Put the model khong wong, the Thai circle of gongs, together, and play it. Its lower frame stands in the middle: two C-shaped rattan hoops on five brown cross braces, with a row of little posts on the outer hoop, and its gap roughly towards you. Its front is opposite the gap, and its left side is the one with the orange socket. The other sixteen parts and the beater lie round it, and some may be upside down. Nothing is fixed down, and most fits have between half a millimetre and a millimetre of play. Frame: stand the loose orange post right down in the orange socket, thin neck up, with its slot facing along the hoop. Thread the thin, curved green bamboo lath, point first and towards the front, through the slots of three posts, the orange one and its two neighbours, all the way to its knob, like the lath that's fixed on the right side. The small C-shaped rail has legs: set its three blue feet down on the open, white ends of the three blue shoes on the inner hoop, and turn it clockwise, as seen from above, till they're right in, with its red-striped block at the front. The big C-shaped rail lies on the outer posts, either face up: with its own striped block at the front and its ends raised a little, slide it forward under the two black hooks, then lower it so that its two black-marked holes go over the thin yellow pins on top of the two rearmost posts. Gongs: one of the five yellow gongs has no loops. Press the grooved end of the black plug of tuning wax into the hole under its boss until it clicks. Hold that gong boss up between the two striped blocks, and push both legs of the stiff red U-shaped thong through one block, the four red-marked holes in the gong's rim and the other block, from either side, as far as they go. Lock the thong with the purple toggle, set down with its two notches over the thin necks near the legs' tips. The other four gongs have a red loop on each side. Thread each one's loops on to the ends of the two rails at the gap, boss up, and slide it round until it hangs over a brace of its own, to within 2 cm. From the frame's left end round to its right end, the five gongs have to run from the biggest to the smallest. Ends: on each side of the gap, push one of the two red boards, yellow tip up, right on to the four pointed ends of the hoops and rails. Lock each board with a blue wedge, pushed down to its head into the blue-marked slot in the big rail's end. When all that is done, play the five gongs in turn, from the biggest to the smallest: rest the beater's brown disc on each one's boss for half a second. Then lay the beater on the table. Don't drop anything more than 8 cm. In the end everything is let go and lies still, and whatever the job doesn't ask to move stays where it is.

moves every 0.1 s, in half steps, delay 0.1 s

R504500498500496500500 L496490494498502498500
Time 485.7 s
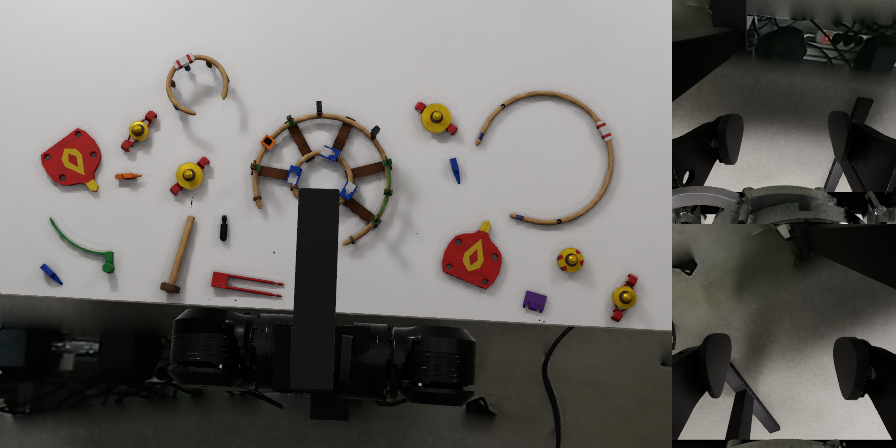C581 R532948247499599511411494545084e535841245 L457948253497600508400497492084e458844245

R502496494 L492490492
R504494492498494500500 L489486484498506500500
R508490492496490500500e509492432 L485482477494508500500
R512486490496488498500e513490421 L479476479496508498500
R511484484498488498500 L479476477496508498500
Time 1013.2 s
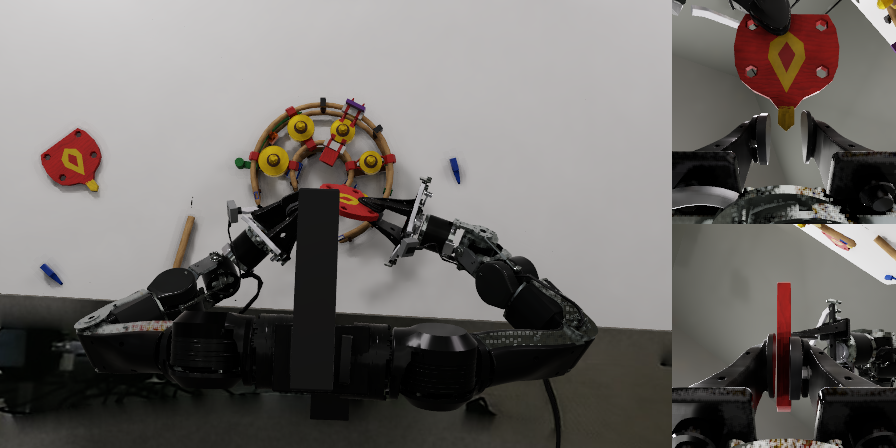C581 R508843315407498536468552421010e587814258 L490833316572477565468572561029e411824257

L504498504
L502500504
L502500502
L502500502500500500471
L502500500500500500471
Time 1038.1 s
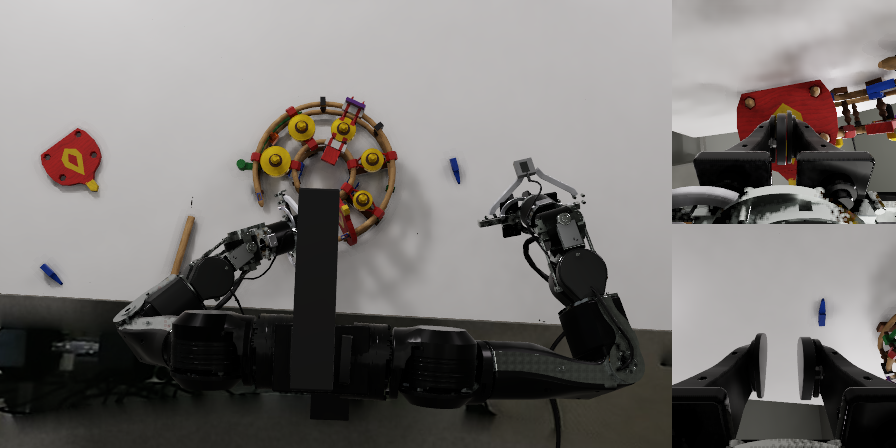C581 R577856320492589546402500482025e597797248 L500879312577553536467484593000e423834261

L486476495
L484472495
L484472495
L486480495
L490490498
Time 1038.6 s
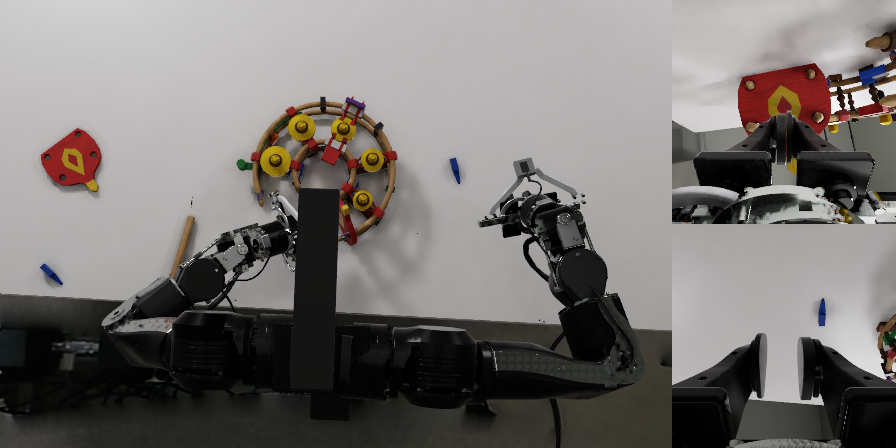C581 R577856320492589546402500482025e597797248 L497873311577553536467484593000e420832260

L494498498
hold
hold
hold
hold
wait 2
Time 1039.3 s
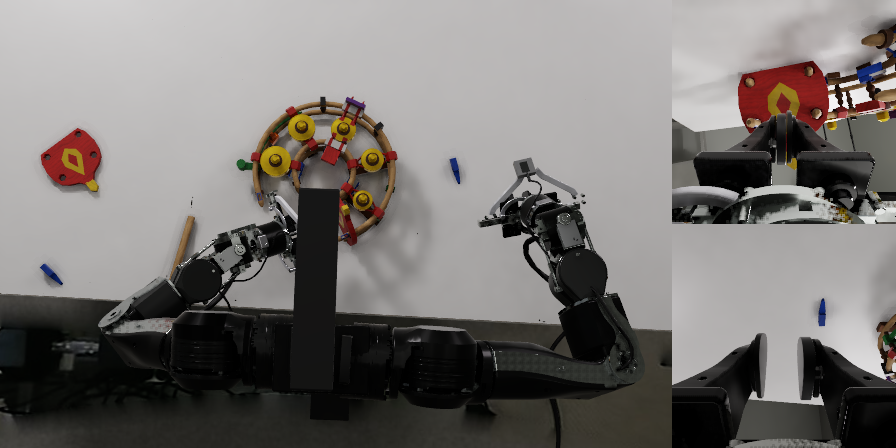C581 R577856320492589546402500482025e596799248 L497873311577553536467484593000e419831260

R500504508504500500500e498508500
R495520526514498501500e488528503
R484540547524498503500e476554503
R470564553530498509500e460578504
R452576552532496511500e446592500
R438586541531496513500e436596499
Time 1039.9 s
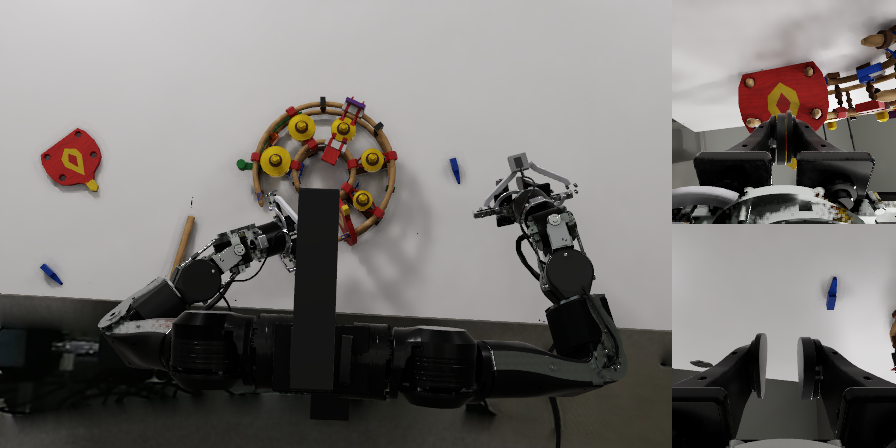C581 R574865331489576564402504479025e590809248 L497873311577553536467484593000e419831260

R425584529529494515500e430590497
R421578515521494515500e430578495
R426564505515494513500e440560495
R446540500508496510500e458538496
R474520497e480518497
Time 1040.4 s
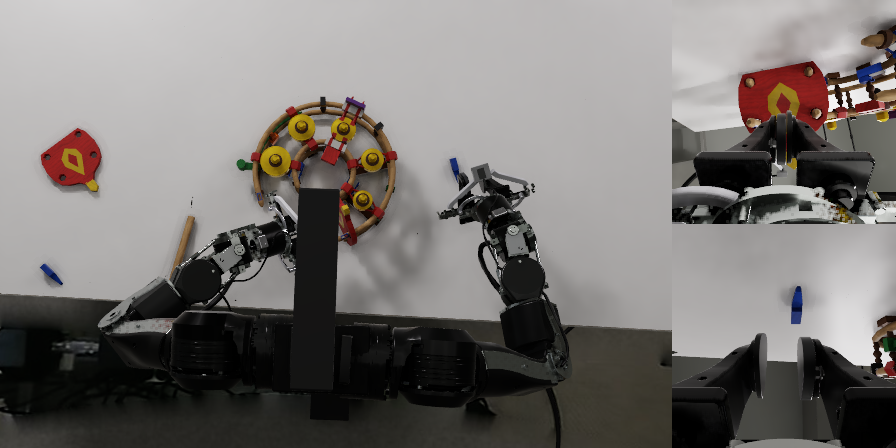C581 R559880335479562575404500473025e578824248 L497873311577553536467484593000e419831260

R492506498
hold
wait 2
R500502500500500500507
R502502500500500500507
hold
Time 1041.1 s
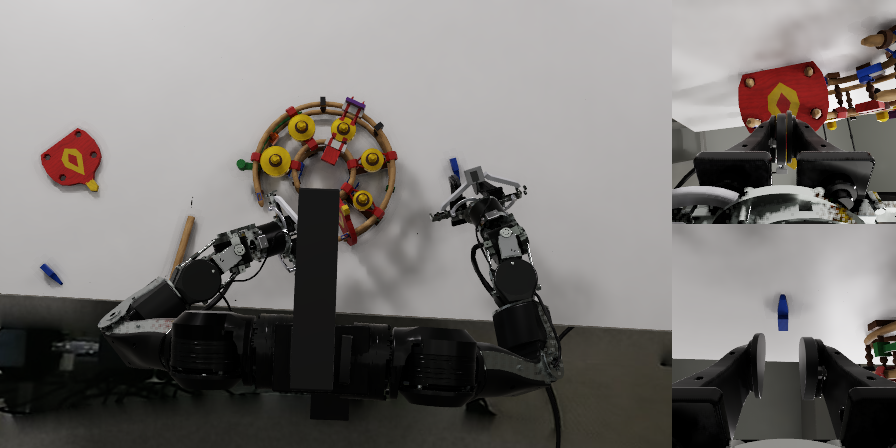C581 R558880335478562576404499473031e576826248 L497873311577553536467484593000e419831260

hold
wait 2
R498506502
R498512504
R496516504
R494514506
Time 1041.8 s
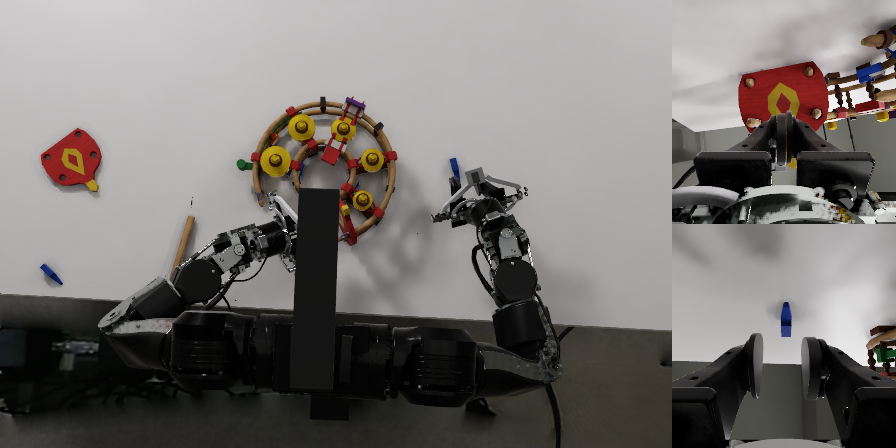C581 R559883335479562575403499474031e575827248 L497873311577553536467484593000e419831260

R494512506
R494510506
R494508506
R494508504
R494508504
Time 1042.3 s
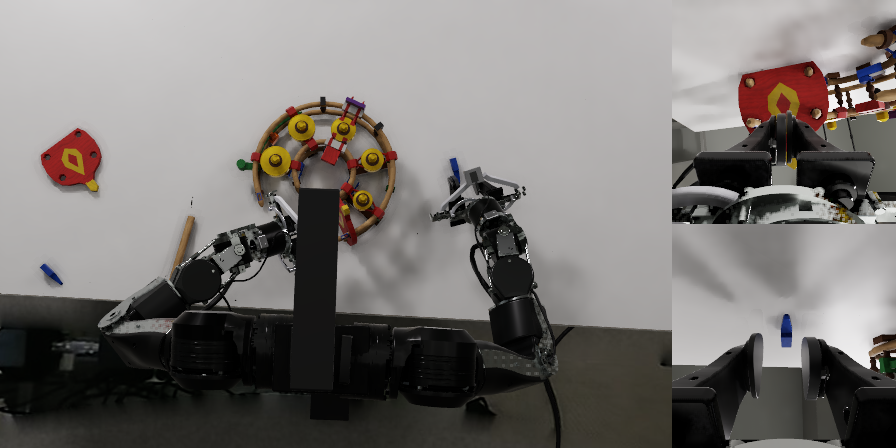C581 R558885336479562576403499474031e574828249 L497873311577553536467484593000e419831260

R494508504
R494506504
R494504504
R496504504
R496504504
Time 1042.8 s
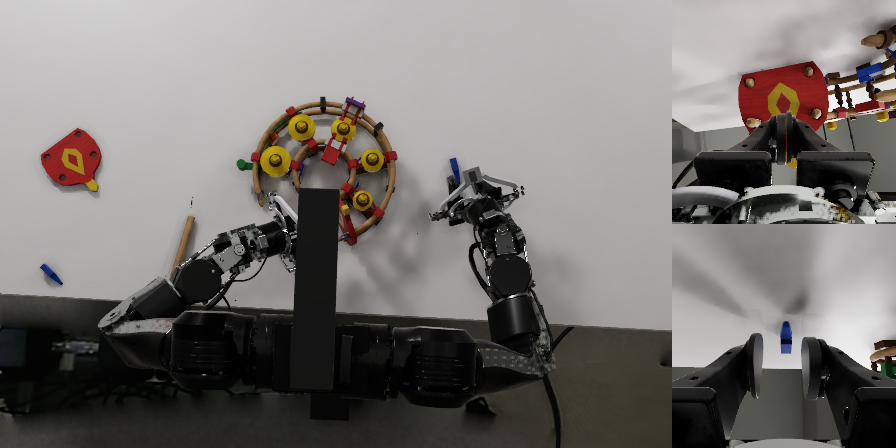C581 R558887336479562575403499474031e573828250 L497873311577553536467484593000e419831260

R494504504
R494506502
R494506502
R496506502
R494504504
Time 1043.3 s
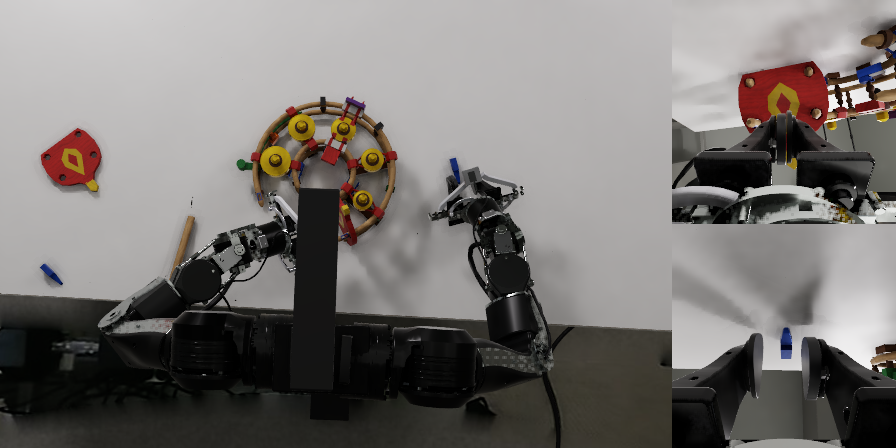C581 R558888337479562575403499474031e573829251 L497873311577553536467484593000e419831260

R494504504
R494504504
R496504504
R496502502
R496500502
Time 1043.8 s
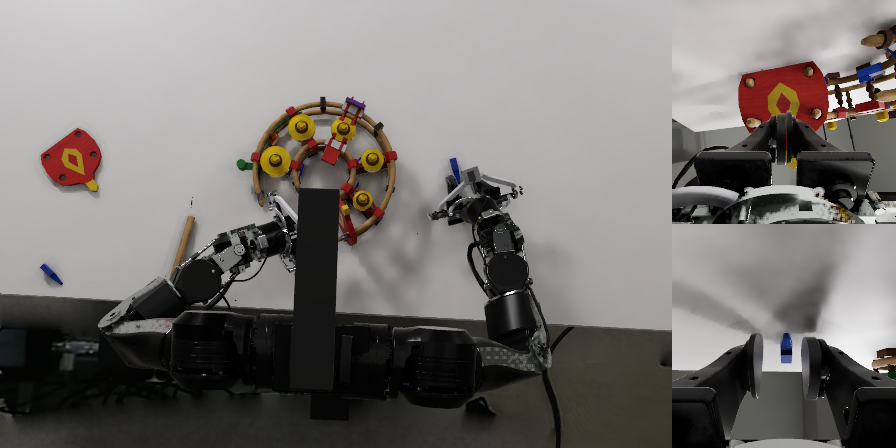C581 R558889337479562575403499474031e572829252 L497873311577553536467484593000e419831260

R496500502500500500468
R496500502500500500468
R494500502500500500482
R496498502502500500493
R498498502502500500493
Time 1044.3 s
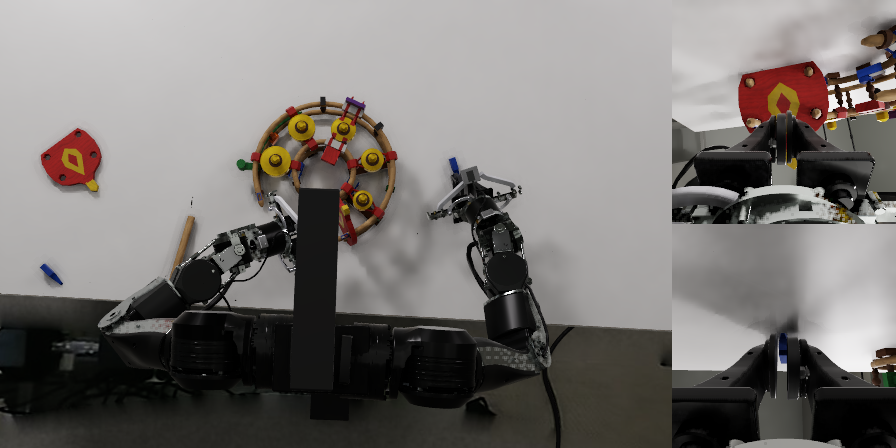C581 R558889337479562576403499474008e572829252 L497873311577553536467484593000e419831260

R500500500500500500493
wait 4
L486498511498494502500e496498498
L451494536494478506500e484488495
L405482562491460514500e468474493
L363470576487448521500e454460490
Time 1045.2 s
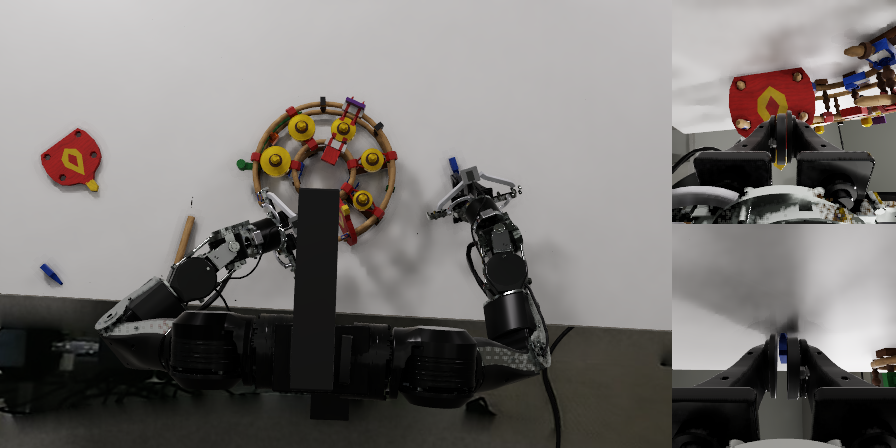C581 R557889337479562576403499474008e572829252 L488872317569558543455487588000e416828259

L345456571485444521500e447452488
L348446552483448519500e447448488
L369442532483458517500e454448490
L401448516487468513500e464456494
L440464507492480508500e478470495
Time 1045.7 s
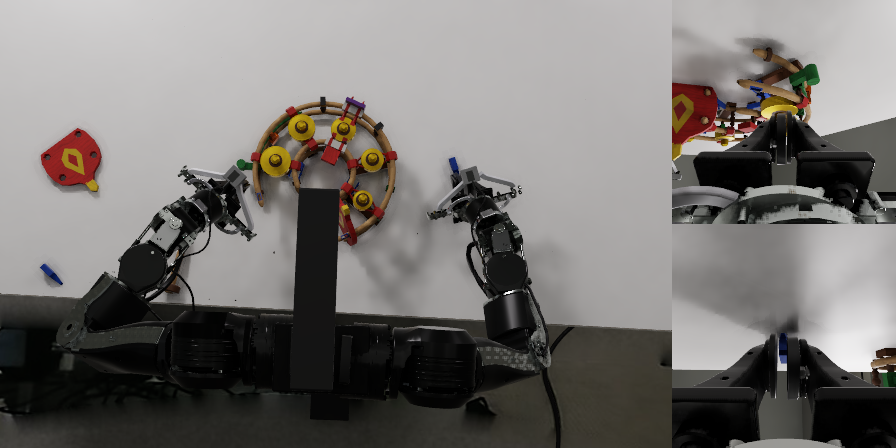C581 R557889337479562576403499474008e572829252 L456860328539574555425491566000e406819257

L474486501496492504500e490486498
L494496500
hold
hold
hold
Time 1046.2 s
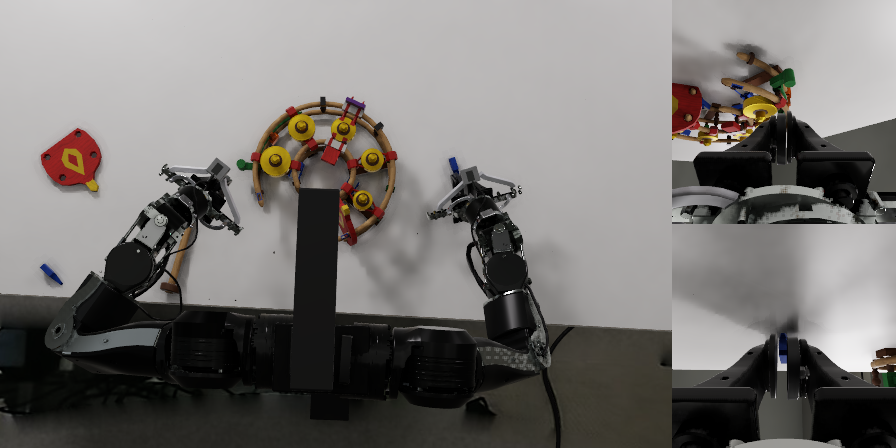C581 R557889337479562576403499474008e572829252 L453859328536576554423491563000e404815256

L480500503496492500500e498496498
L430502505486474505500e490486492
L376498503474454509500e481472487
L350490496468442509500e477464485
L367480490472448505500e479464487
L411482488480466501500e486474491
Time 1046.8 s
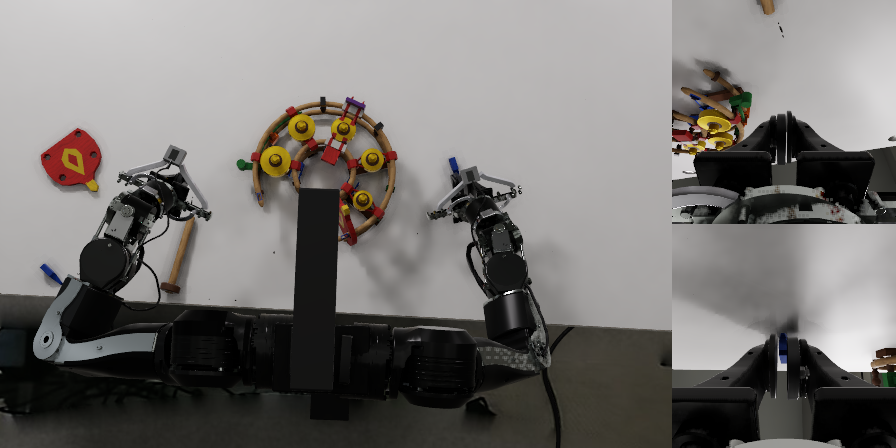C581 R557889337479562576403499474008e572829252 L429856327516587547406498535000e401812254

L460492494492484500500e492486494
L488500499
L498502498
hold
hold
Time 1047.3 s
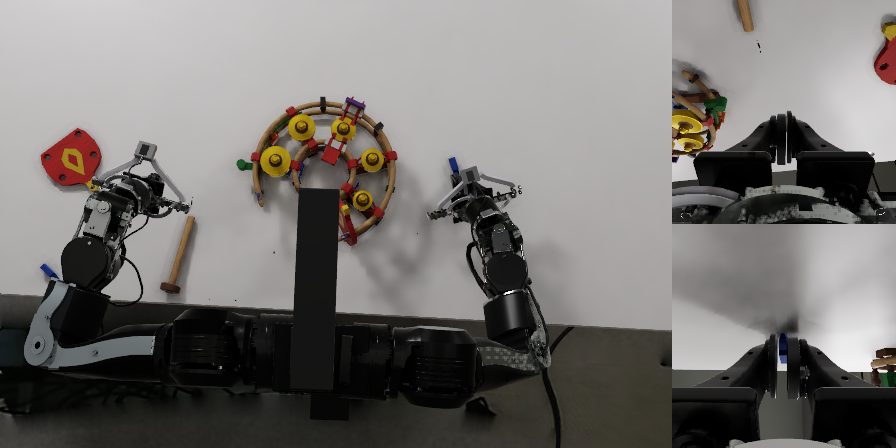C581 R557889337479562576403499474008e572829252 L423855326513589544404499528000e399809253

hold
hold
hold
R500488496
R502478494
R502468494
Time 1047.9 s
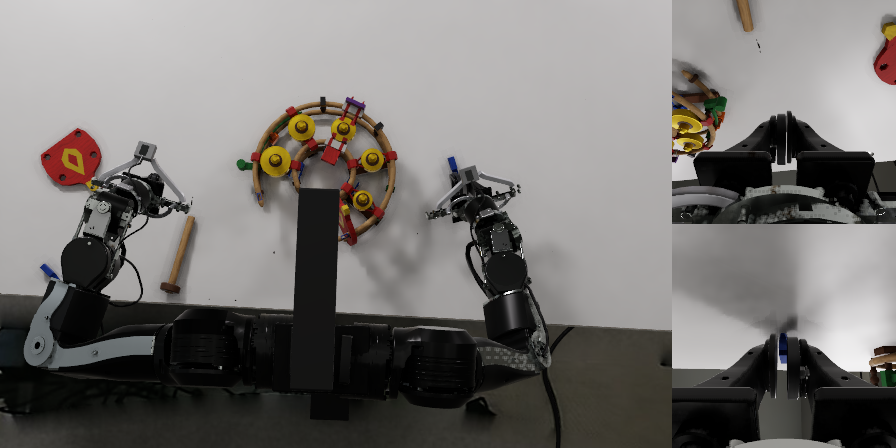C581 R556887338478561576404499473007e573829251 L423855326513589545404499528000e399809253

R510470490
R508468492
R508478494
R508478494
R508476492
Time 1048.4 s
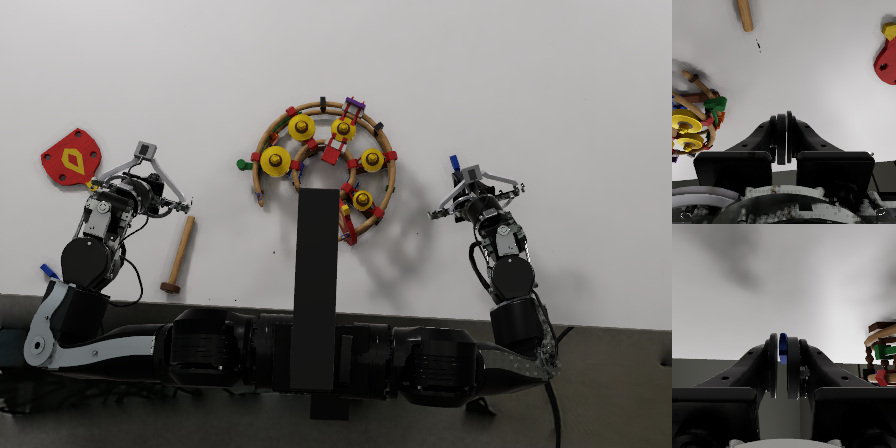C581 R557881336478561576404499473007e576826248 L423855326513589545404499528000e399809253

R508470492
R508470490
R506468490
R506478492
R504490496
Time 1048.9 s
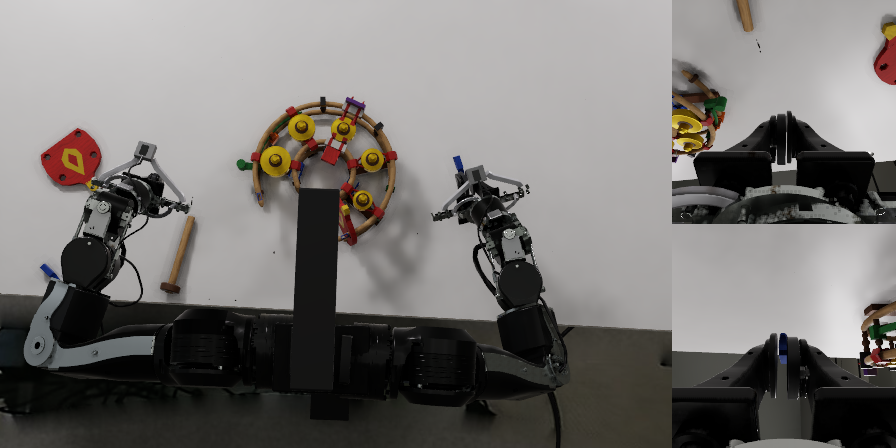C581 R558874335478561576404499473007e578824246 L423855326513589545404499528000e399809253

R504498498
hold
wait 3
R496498500502500498493e498502498
R478488503510492498493e494506494
R450474506522484497493e488510489
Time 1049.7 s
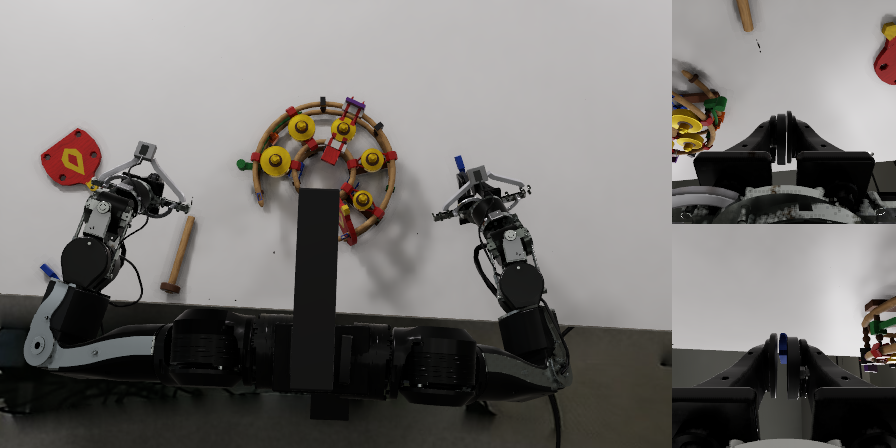C581 R558873334479560577404501472007e578824245 L423855326513589545404499528000e399809253

R422460505532476497493e479516483
R398446498540468496493e473520477
R381432489546464498493e467522473
R371418477552462500493e465522469
R366408466554460502493e461522468
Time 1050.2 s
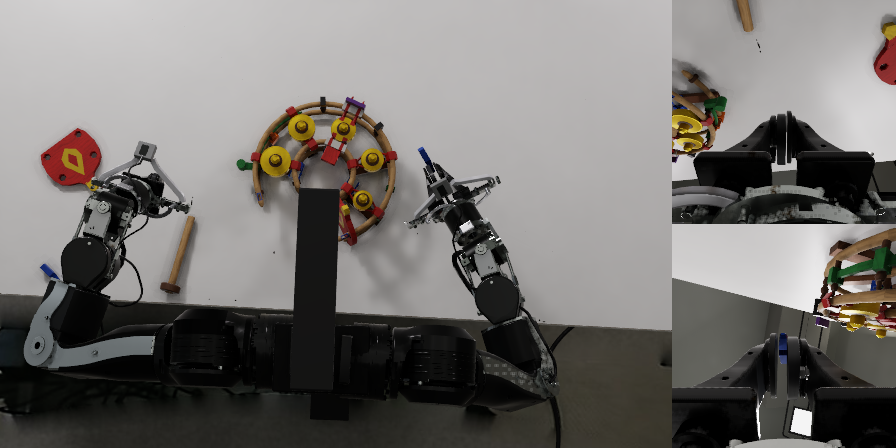C581 R532854334457526586416524451007e572828239 L423855326513589545404499528000e399809253

R370402451554460502493e459520466
R380398443552464502493e461518466
R393402438548468504493e463514468
R409412438544470504493e465512469
R430428443536476502493e469508473
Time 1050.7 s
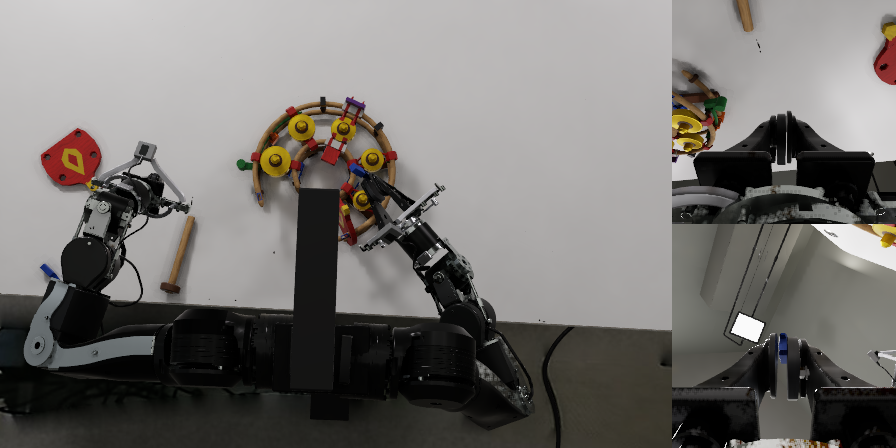C581 R508832322434493575431546444007e565831233 L423855326513589545404499528000e399809253

R450446454526484501493e475506479
R469468471516490501493e483504487
R485488487506496500493e492502494
R494498496
R494500496
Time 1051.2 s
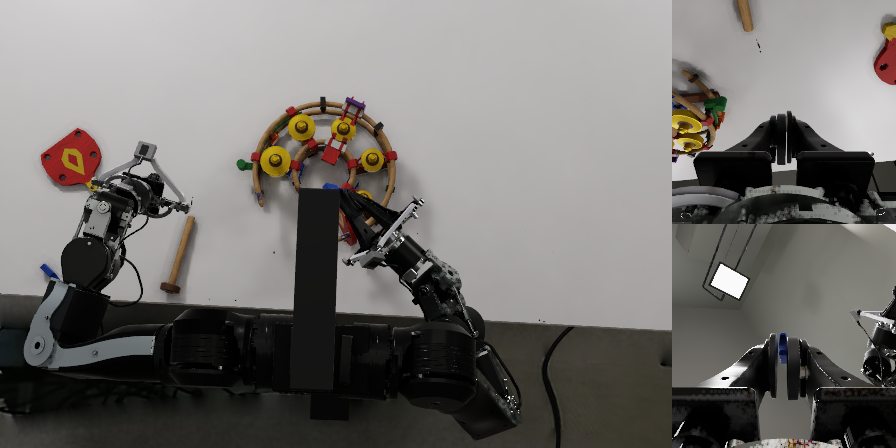C581 R502824316429483568435553446007e561832230 L423855326513589545404499528000e399809253

R496502496
R496502498
R496500498
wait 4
L510500502502504498500e502502502
L540500508508512490500e504508502
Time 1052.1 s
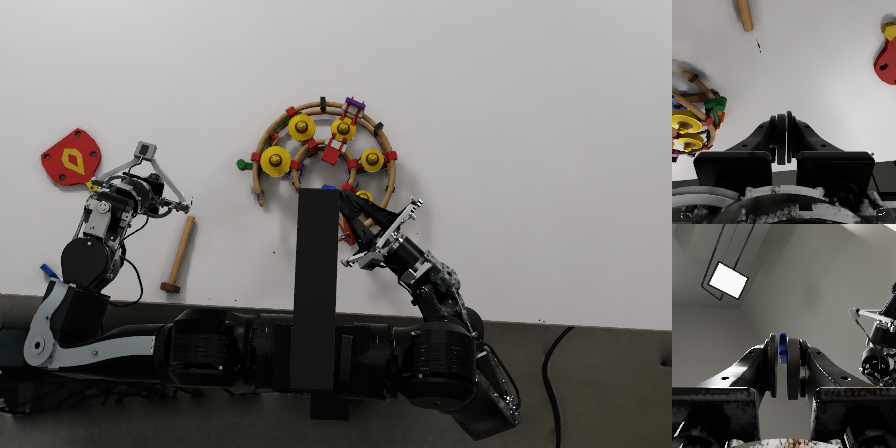C581 R501824316429483568435553445007e561832229 L424855327514588546404500529000e400810253

L583496513517522479500e510516504
L627488513525534467500e514526503
L660474505530540455500e520534505
L680454494536542444500e524538505
L687434478535544436500e526538507
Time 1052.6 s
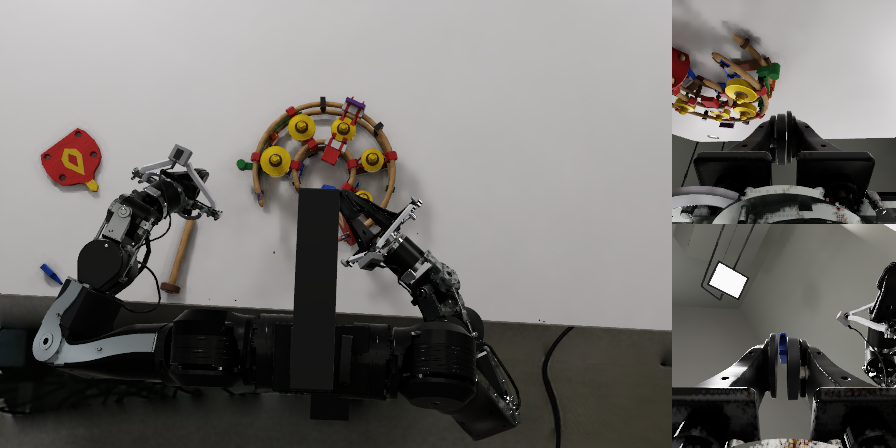C581 R501824316429483568435553445007e561832229 L453850329549567555417516554000e402814254

L680414460533542433500e526538509
L662400451529538431500e528536511
L636394444525534433500e526534511
L604400446520530441500e524528509
L570418453514522453500e520522507
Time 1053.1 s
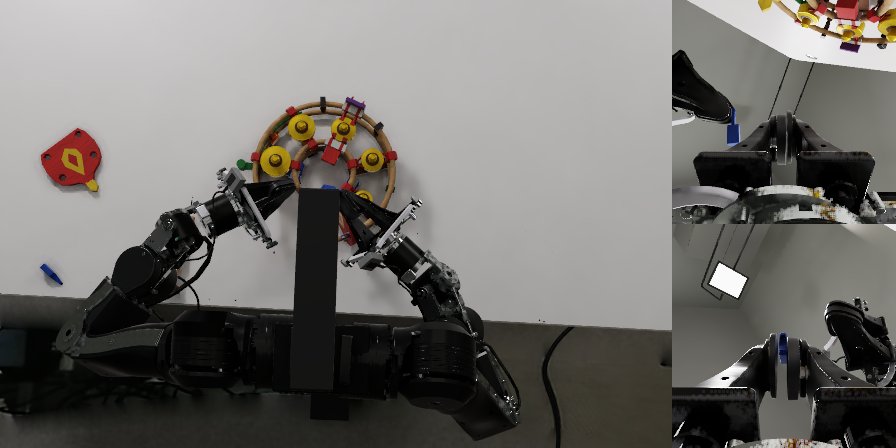C581 R501824316429483568435553445007e561832229 L488827318588515544454537581000e407821255

L541448470509514470500e512514505
L519478485503508486500e506508504
L508492496
L504496498
L504496498
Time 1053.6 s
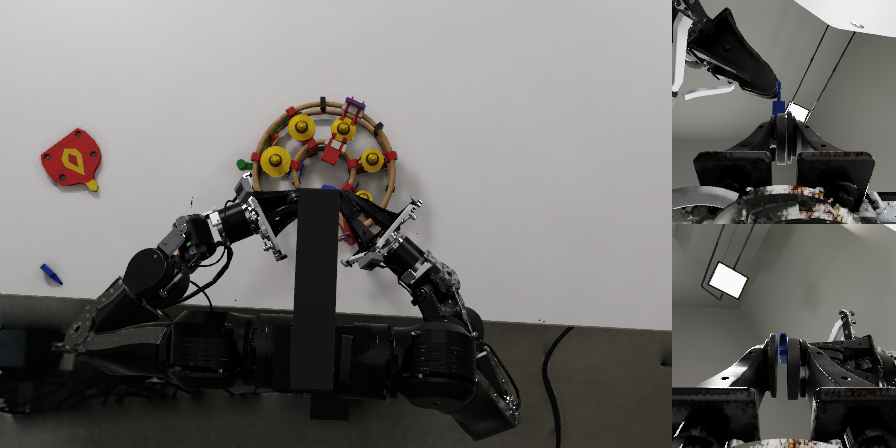C581 R501824316429483568435553445007e561832229 L493821314592501540463539584000e409823256

L504496498
L504498498
L504498498
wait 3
L500500500500500500528
L500500500500500500528
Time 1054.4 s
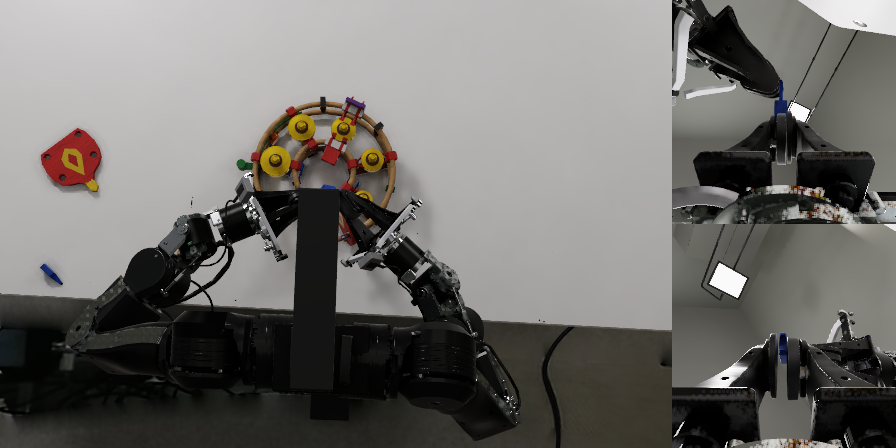C581 R501824316429483568435553445007e561832229 L493820314592501539464539585008e410823256

L500500500500500500519
hold
hold
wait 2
L504500502
L506500504
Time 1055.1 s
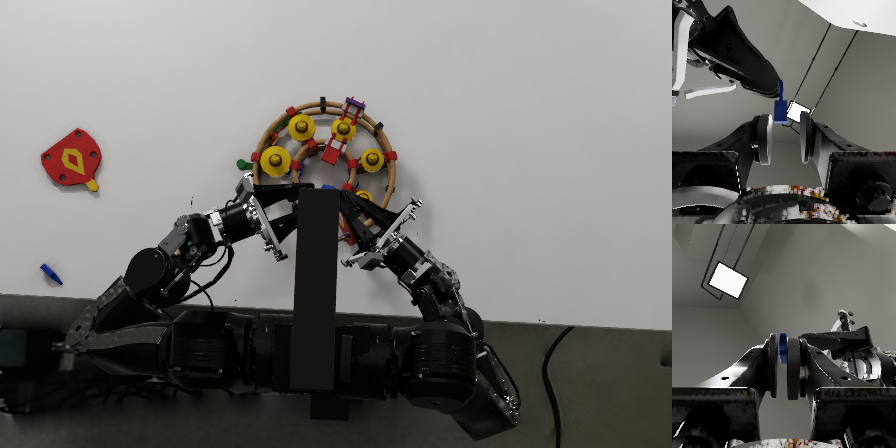C581 R501824316429483568435553445007e561832229 L493820314592500539464539585026e410823257

L508502504
L508502504500498502500
L506504504
L506502504
L506502504
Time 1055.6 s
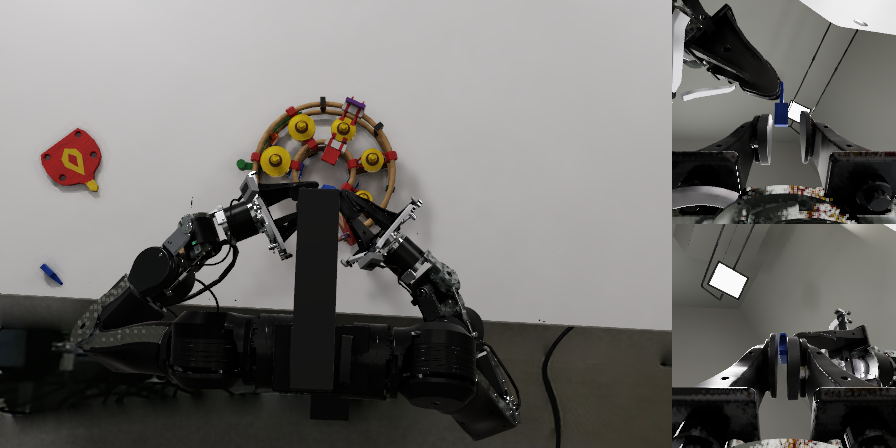C581 R501824316429483568435553445007e561832229 L495820315592500539464539585026e411825258

L504502504
L504502504
L504502504
L504502504
L504504504
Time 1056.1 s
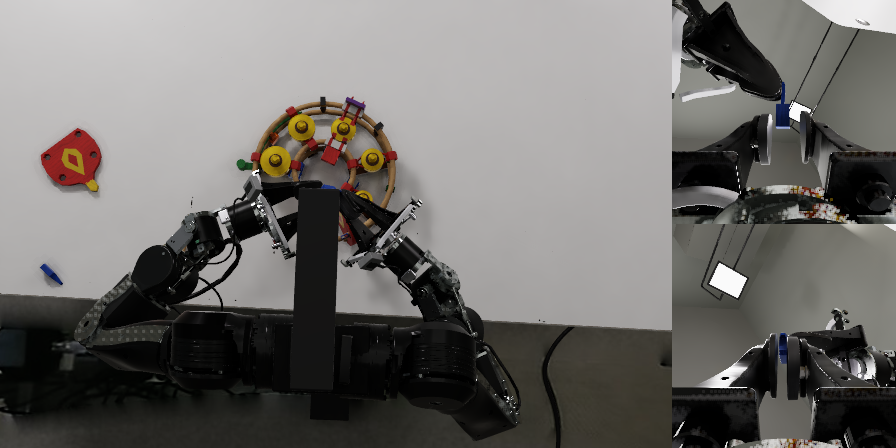C581 R501824316429483568435553445007e561832229 L497820315592500539464539585026e412826258

L504504504
L504504504
L504504504
L504504504
L502504504
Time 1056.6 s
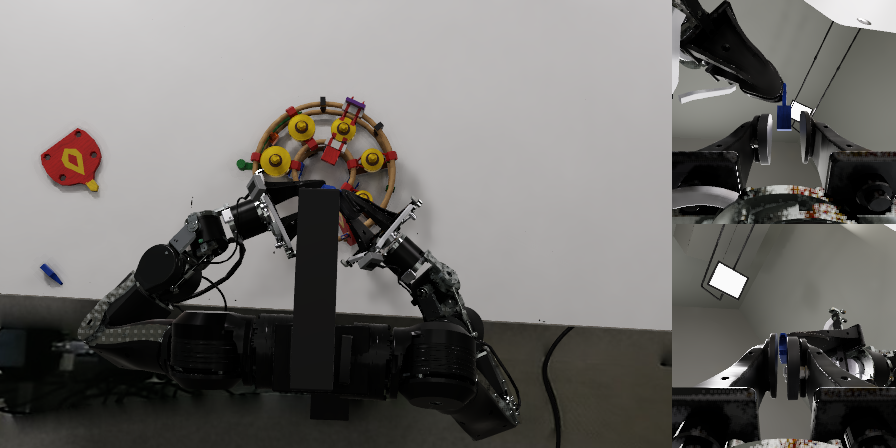C581 R501824316429483568435553445007e561832229 L498820315592500539465539585026e413826259

L500504504
L500504504
L500504504500496502473
L498504502500496502473
L498502502500498500486
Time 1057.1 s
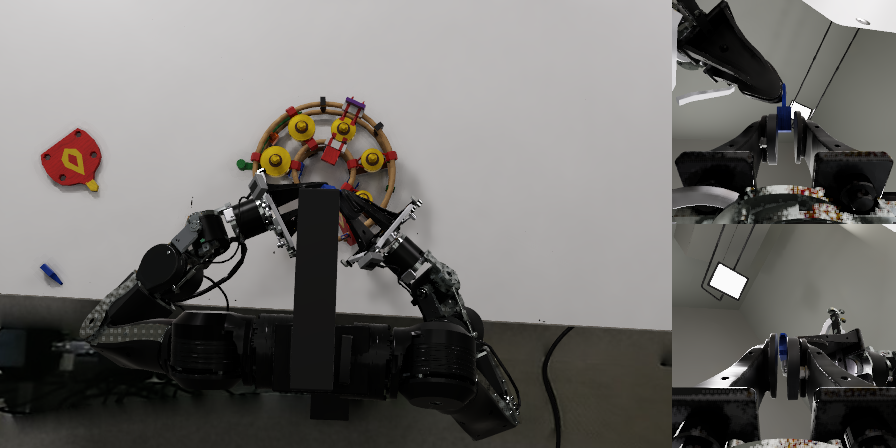C581 R501824316429483568435553445007e561832229 L498820316592500539464538585013e414827259

L498504502500498500487
L498502500500500500487
L500502500500500500487
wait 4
R500500500500500500516
R500500500500500500516
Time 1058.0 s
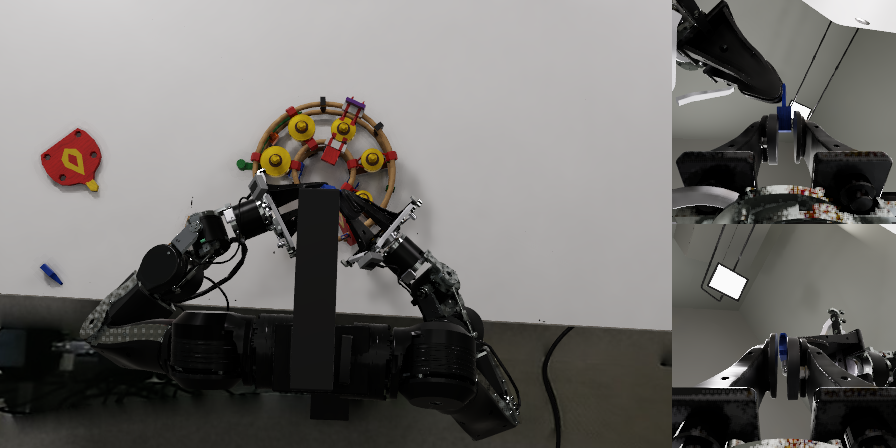C581 R501825316429484568435553445010e561832229 L498820316592500540463538585013e414827259

R500500500500500500513
hold
hold
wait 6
R514504491e510492490
R535508471e525474465
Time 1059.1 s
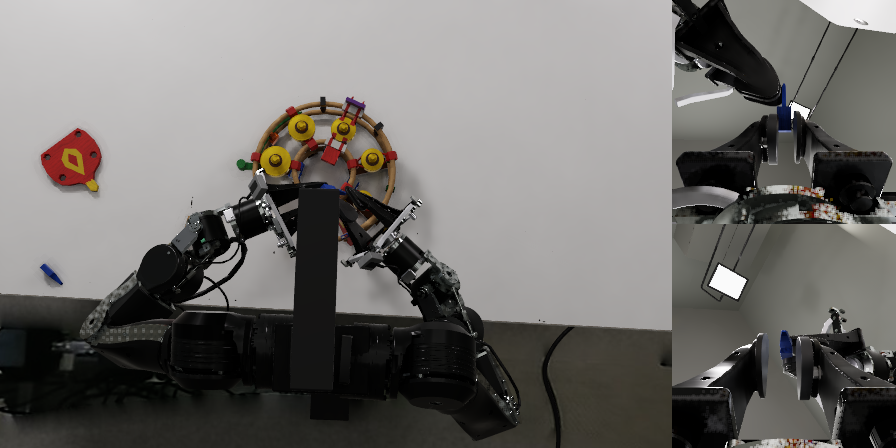C581 R501824315428483568435553445022e562831228 L498821316592500540463538585013e414827259

R543512464e530466457
R525514477e521476471
R510508492
R504502498
hold
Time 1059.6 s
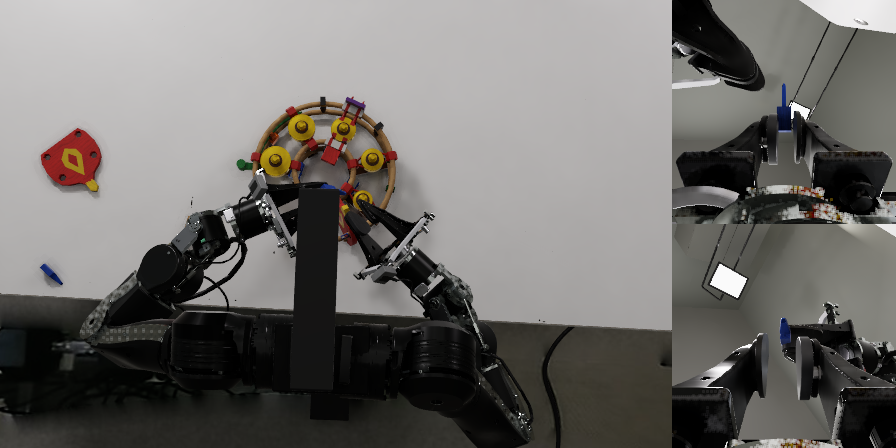C581 R506826311429484568436553445022e565828224 L498821316592500540463538585013e414827259

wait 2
R506500502500504500500e502498498
R520500507496508500500e512492497
R541498514490514498500e528482497
R561498521484520497500e544470500
R573496523480522497500e554460502
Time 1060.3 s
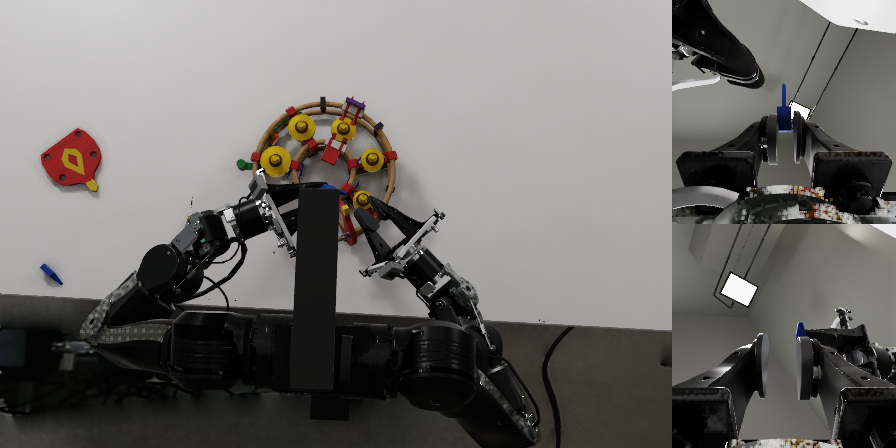C581 R514825314436487576430549449022e570824224 L498821316592500540463538585013e414827259

R581498521474522497500e560452503
R581500519470522495500e564444505
R577502515468522495500e564438509
R568504507466520493500e561434513
R558508500464516494500e557432516
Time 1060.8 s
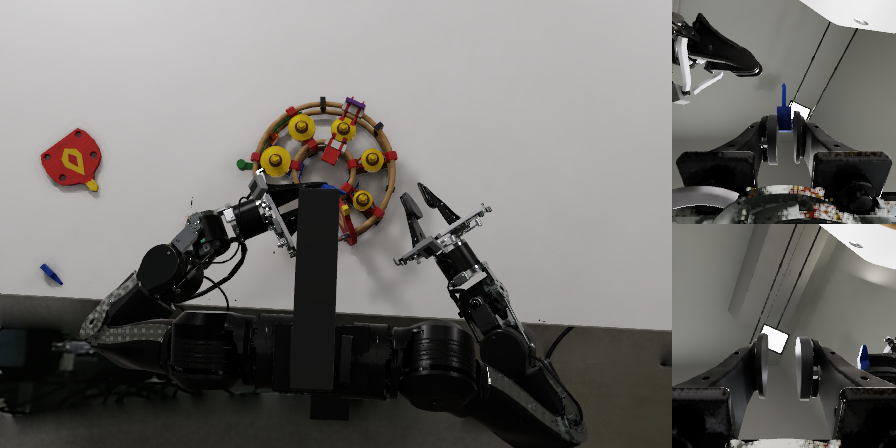C581 R533825319453510588419536453023e583812225 L498821316592500540463538585013e414827259

R546510494464512494500e551434518
R536512489464510494500e541440520
R525512487470508493500e533448519
R517508487478504493500e525460515
R510506490486502495500e514474509
